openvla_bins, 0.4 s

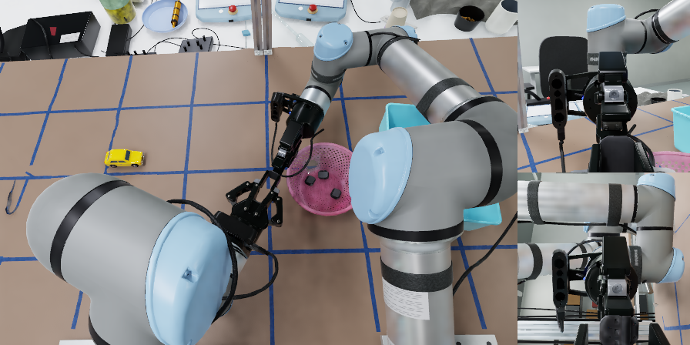R 41 -10 684, -48 81 -34, 5 42 91, 46. L 28 15 674, 48 -80 35, 88 42 -24, 25. Camera 806, -5 -42 -91

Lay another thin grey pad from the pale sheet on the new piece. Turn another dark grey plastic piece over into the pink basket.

126 131 127 126 128 128 18 129 125 129 128 128 128 0
